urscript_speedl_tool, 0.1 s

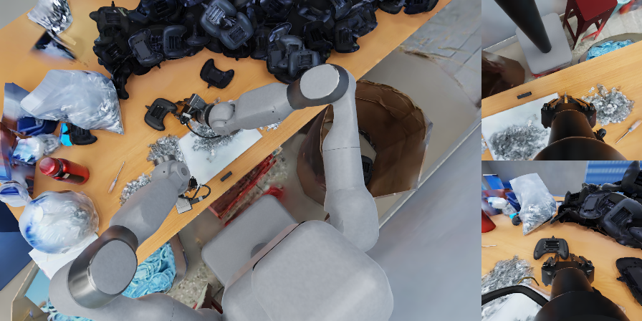R -252 1161 438, -68 64 36, 47 0 88, 32. L -186 1150 125, 0 100 -1, -93 -1 -35, 7. Camera 1906, 0 98 20, 100 0 0

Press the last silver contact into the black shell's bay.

speedl(in_tool([0.000, 0.000, 0.000, 0.00, 0.00, 0.00]), a=5) # right
rq_move(192) # right
speedl(in_tool([0.016, 0.001, 0.003, 0.00, 0.04, -1.67]), a=5) # left
rq_move(243) # left
